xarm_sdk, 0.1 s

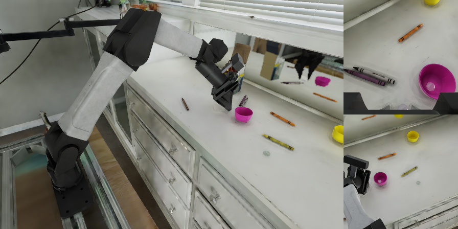R 563 -19 15, 50 -56 -66, -74 -68 1, 36. Camera 30 -409 400, 48 68 -56, 82 -58 0
arm.set_servo_cartesian([563.2, -19.1, 15.0, 179.2, -48.6, -46.9])
arm.set_gripper_position(409)

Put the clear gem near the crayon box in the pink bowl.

arm.set_servo_cartesian([560.9, -18.6, 12.7, 178.8, -48.5, -46.5])
arm.set_gripper_position(421)
